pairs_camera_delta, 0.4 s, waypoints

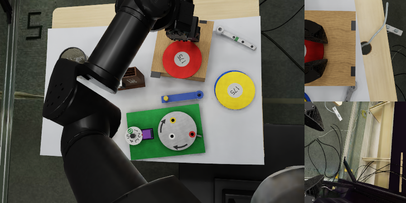R 664 -262 597, -10 -73 68, 96 -26 -13, 92. L 107 -204 801, 19 -4 98, 97 16 -18, 34. Camera 865, -17 -10 -98

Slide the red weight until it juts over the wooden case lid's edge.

L: position x=-4 y=+16 z=+0 rotation rx=-0.1 ry=-0.1 rz=+0.0 grip=-1
